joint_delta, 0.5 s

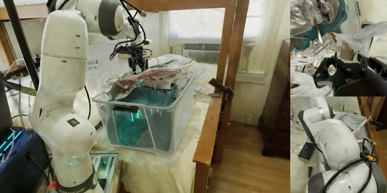R joints 51 19 28 -97 -13 111 36, 605 -179 280, -6 -5 -100, 68 73 -8, 70. Camera -411 -270 657, 89 6 -46, 3 -100 -6

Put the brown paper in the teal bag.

R501504500496498515503501
